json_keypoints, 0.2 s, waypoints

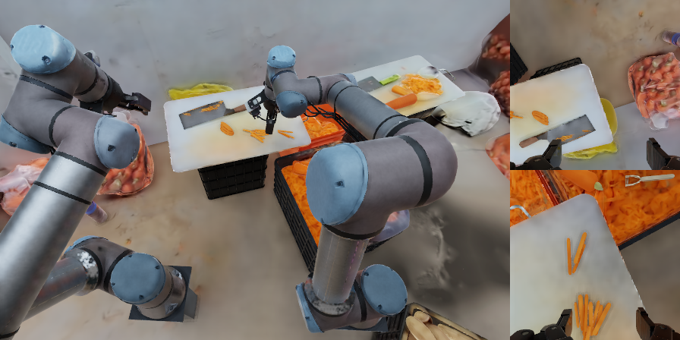R 564 -21 541, 10 6 -99, -99 12 -9, 69. L 381 365 778, 47 1 -89, 1 100 2, 88. Camera -134 13 1310, 54 2 -84, 4 -100 1
{"right": {"points": [552.4, -27.7, 660.1, 608.1, -26.2, 544.8, 519.7, -15.1, 536.9]}, "left": {"points": [325.4, 363.2, 884.5, 381.9, 418.6, 779.4, 380.5, 311.0, 777.1]}}

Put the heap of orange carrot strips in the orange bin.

{"right": {"points": [585.0, 31.3, 620.9, 636.8, 35.6, 503.8, 547.4, 33.2, 498.4]}}
